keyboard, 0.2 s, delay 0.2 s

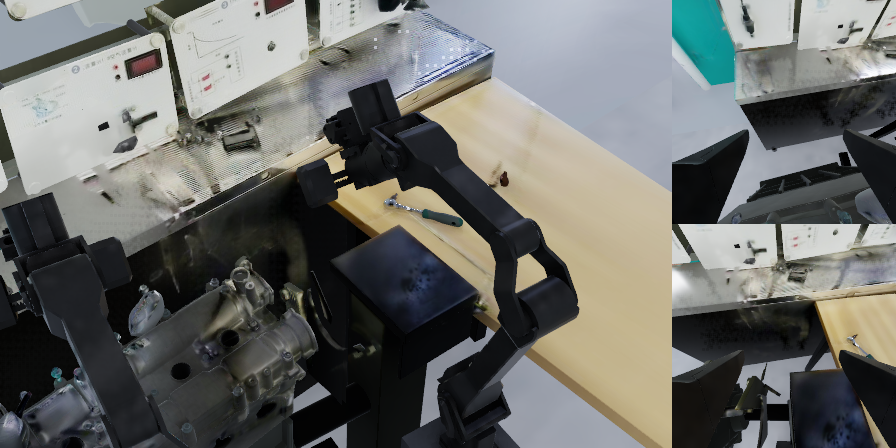R 4 782 1010, -42 65 63, 84 2 54, 86. L -377 779 774, -40 63 66, 86 1 51, 86. Camera 1068, 0 66 75, 100 0 0

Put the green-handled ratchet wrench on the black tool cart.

R> d3 f6 w18 k1 q2 l3
